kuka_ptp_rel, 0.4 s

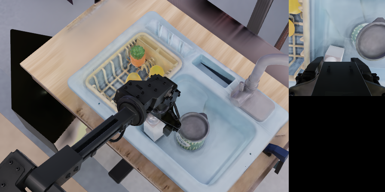R joints 1 -7 29 1 65 -1, 263 10 97, 4 0 -100, 4 -100 0, 46. Camera 19 -166 824, 33 28 -90, 65 -76 0

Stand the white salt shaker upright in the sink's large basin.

PTP_REL {A1 0.01, A2 -4.32, A3 -9.43, A4 0.08, A5 14.00, A6 0.05}
GRIP(49.9)
